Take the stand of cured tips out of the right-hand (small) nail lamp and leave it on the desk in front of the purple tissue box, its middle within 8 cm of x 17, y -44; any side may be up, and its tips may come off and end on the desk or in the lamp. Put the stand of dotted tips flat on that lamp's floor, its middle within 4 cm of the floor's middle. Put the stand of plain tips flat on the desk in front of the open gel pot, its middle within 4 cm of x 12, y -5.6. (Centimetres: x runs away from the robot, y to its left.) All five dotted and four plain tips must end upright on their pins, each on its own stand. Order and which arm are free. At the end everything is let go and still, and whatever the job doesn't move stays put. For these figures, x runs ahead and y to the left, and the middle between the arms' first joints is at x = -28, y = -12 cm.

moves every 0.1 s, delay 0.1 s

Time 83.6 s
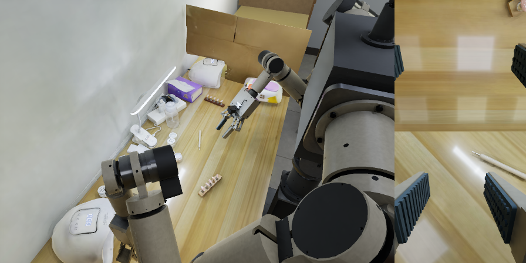C546 R528678414443575466449500586043e622660452 L470669311500600503537498593076e498632272

R508509452492484511500e527510514
R508508456491487511500
R507507465492491509500
R506508473493494507500
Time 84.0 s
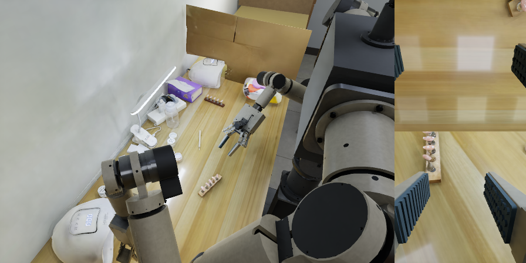C546 R531680397440560447434500575043e631663456 L470669311500600503537498593076e498632272

R505506481495495505500
R504504489497497503500
R502502494
hold
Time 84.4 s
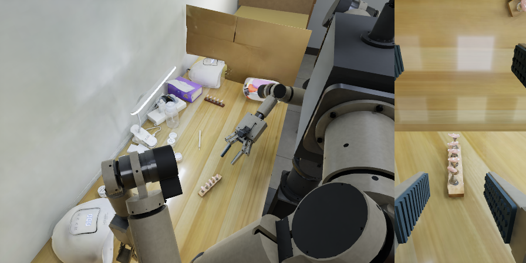C546 R532682389440552439429500571043e636664458 L470669311500600503537498593076e498632272

hold
hold
R496504497499499501500
R493509493498498502500
R489517488499497501500
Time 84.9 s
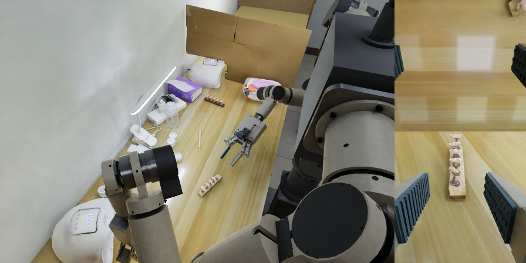C546 R531684387440550438428500570043e635664458 L470669311500600503537498593076e498632272

R486523485499497501500
R487522486
R490521488
R493514491
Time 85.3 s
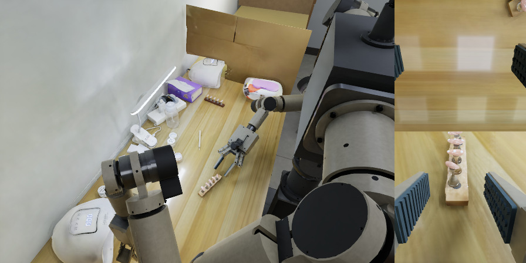C546 R525693382441549436427500568043e631664458 L470669311500600503537498593076e498632272

R495510494
R498505497
hold
hold
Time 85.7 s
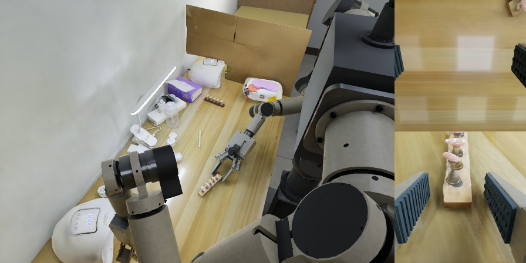C546 R524696380441549436426500568043e630664458 L470669311500600503537498593076e498632272

hold
hold
R500500500500499500467
R500500500500499500467
R499500501500500500477
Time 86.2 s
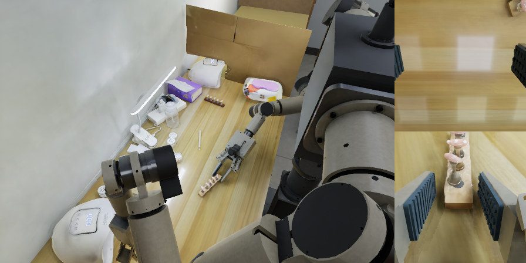C546 R524695380442549435426500567021e629664458 L470669311500600503537498593076e498632272

R500500501500500500489
R501499500500500500489
R500500500500500500489
R500497506500502500490
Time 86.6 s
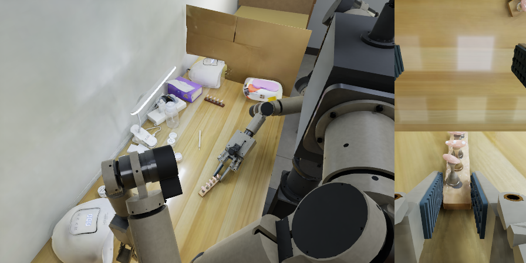C546 R524696380441549435426500567021e630664458 L470669311500600503537498593076e498632272

R501494511500503499490
R502492518501505499490
R501490524501508499490
R502488535501512498490
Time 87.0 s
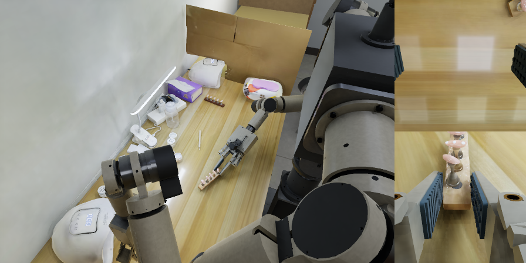C546 R525692388437550441432500573021e635664457 L470669311500600503537498593076e498632272

R502487544502516498490
R502489552501519498490
R502492556500521498490
R502494557501522499490
